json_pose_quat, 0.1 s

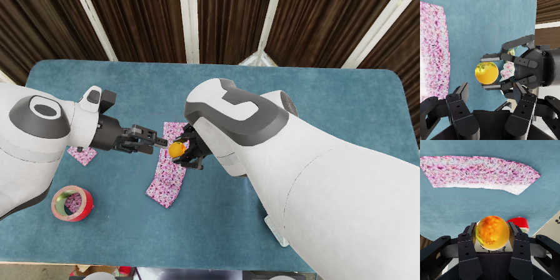R 379 39 169, -2 69 -73, -100 0 3, 43. L 370 92 217, -1 -76 -65, -3 -65 76, 64. Camera 154 -39 846, 35 0 -94, 2 -100 1
{"right": {"position": [0.379, 0.039, 0.169], "rotation": [0.251, -0.652, 0.662, 0.271], "gripper": 0.043}, "left": {"position": [0.370, 0.092, 0.217], "rotation": [0.421, 0.907, -0.015, 0.001], "gripper": 0.064}}

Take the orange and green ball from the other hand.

{"right": {"position": [0.373, 0.040, 0.174], "rotation": [0.268, -0.652, 0.656, 0.271], "gripper": 0.003}, "left": {"position": [0.374, 0.095, 0.212], "rotation": [0.405, 0.914, 0.002, -0.001]}}
